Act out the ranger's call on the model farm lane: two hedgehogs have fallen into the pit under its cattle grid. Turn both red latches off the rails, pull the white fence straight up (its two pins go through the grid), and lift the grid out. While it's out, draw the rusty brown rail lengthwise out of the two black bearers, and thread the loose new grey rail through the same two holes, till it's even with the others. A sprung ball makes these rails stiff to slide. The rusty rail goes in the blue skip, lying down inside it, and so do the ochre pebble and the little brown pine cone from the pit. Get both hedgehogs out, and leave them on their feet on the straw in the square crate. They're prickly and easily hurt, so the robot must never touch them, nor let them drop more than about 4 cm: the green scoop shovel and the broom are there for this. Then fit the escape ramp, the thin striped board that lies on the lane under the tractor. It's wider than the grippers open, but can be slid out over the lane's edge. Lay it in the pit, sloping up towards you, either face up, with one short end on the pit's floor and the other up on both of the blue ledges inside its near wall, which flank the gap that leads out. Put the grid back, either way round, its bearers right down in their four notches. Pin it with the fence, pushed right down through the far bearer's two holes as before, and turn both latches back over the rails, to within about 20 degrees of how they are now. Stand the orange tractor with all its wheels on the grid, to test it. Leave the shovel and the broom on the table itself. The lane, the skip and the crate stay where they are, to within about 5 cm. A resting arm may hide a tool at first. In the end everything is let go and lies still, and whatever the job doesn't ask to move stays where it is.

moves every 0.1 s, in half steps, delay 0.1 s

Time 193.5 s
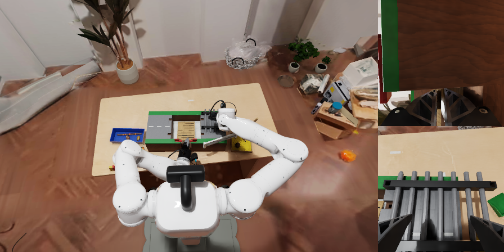C559 R538771429501582558600500498072e598709343 L490798412516521597500598479004e421733357

hold
L500502497
L500502497
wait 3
R500506503 L500502497498500499514
R499514507 L500502497500500500509
R501524511 L499500502500500500506
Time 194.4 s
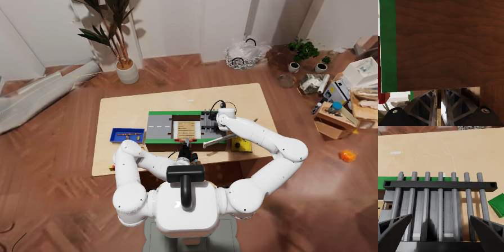C559 R538772430500582558600500498072e597709343 L490799412516521596501598479010e422733357

R502528513
R503534515 L497496500
R501538517 L498496496
R503540515 L497494482
R502538513 L495494472
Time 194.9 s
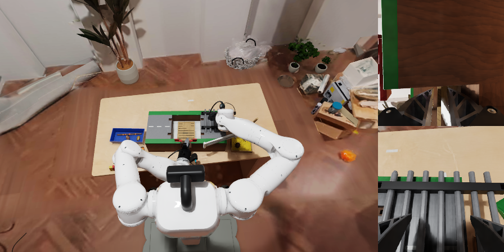C559 R538779434500582558600501499072e595712345 L490798411516521596500598479013e421734356

R502532507 L494494458
R503524503 L494490455e470524474
R502514501 L496494462e471524475
R502510501 L493498471
R500508500 L496494473
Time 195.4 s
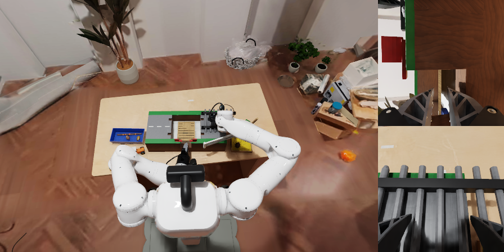C559 R538785436501582558600501498072e594714347 L488796402516521596500598479013e415737352

R502508501 L497494476
R500506500 L496496480e481518479
R501506498 L497498485e481520476
R501504498 L496502489
R500504500 L498498490
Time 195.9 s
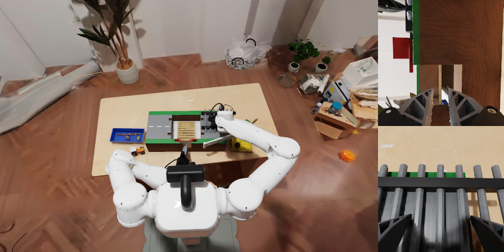C559 R538786436501582558600500498072e594714347 L487795397516521596500598479013e412741348

R500506500 L499496489
R501506498 L499498486
R501504498 L499500489
L498500493
hold
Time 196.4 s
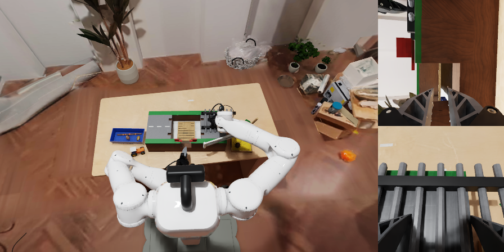C559 R538786436501582558600500498072e593714347 L487795394517521596501598478013e411741347

hold
hold
hold
R500502500500500500475
R500500500500500500475
R500500500500500500484
